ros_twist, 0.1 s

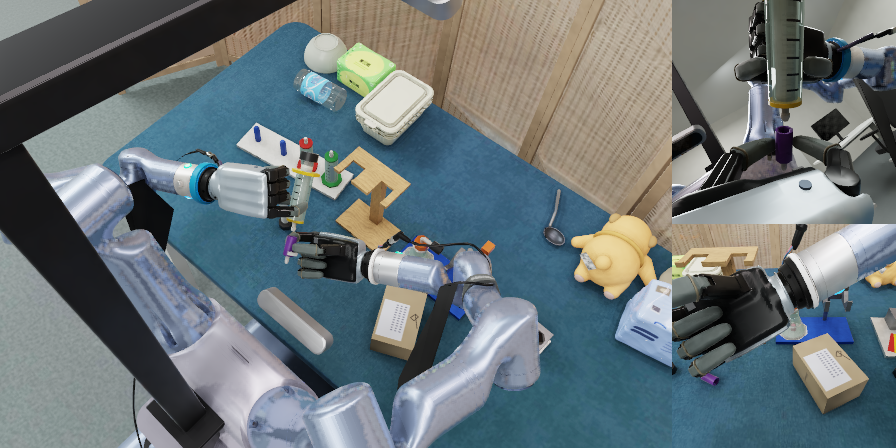R 220 101 253, -70 48 52, 11 80 -59, 15, tips 3 79 130, 5 119 136, -7 87 84, -25 86 81, -44 91 80. L 270 129 298, 70 -48 -53, -10 -80 58, 30, tips -1 68 136, 1 121 144, 11 83 87, 29 84 82, 48 90 80. Camera -112 -302 1196, 38 34 -86, 67 -74 0

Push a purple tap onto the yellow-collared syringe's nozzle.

right_twist: {linear: {x: 0.024, y: 0.011, z: 0.016}, angular: {x: 0.00, y: 0.00, z: 0.00}}
right_gripper: {position: 0.000}
right_thumb: {thumb_x: 0.000, thumb_y: 0.000, thumb_z: 0.000}
right_index: {index_x: 0.000, index_y: 0.000, index_z: 0.000}
right_middle: {middle_x: 0.000, middle_y: 0.000, middle_z: 0.000}
right_ring: {ring_x: 0.000, ring_y: 0.000, ring_z: 0.000}
right_little: {little_x: 0.000, little_y: 0.000, little_z: 0.000}
left_twist: {linear: {x: 0.000, y: 0.000, z: 0.000}, angular: {x: 0.00, y: 0.00, z: 0.00}}
left_gripper: {position: 0.000}
left_thumb: {thumb_x: 0.000, thumb_y: 0.000, thumb_z: 0.000}
left_index: {index_x: 0.000, index_y: 0.000, index_z: 0.000}
left_middle: {middle_x: 0.000, middle_y: 0.000, middle_z: 0.000}
left_ring: {ring_x: 0.000, ring_y: 0.000, ring_z: 0.000}
left_little: {little_x: 0.000, little_y: 0.000, little_z: 0.000}
